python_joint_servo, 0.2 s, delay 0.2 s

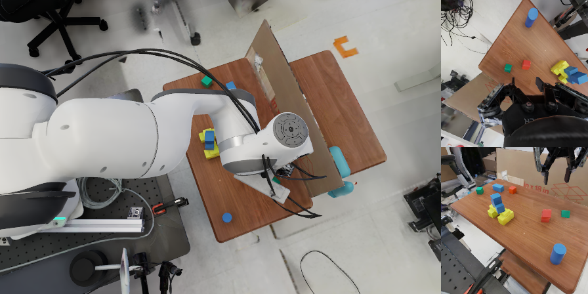R joints -17 30 8 -107 -6 138 -50, 628 -117 146, 0 -1 -100, -69 73 -1, 59. Camera 447 -238 1029, 8 24 -97, 95 -31 0
arm.servo_j([-0.305, 0.529, 0.136, -1.873, -0.098, 2.403, -0.865])
arm.gripper.move(0.059)

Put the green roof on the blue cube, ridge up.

arm.servo_j([-0.306, 0.855, 0.087, -1.581, -0.073, 2.446, -0.691])
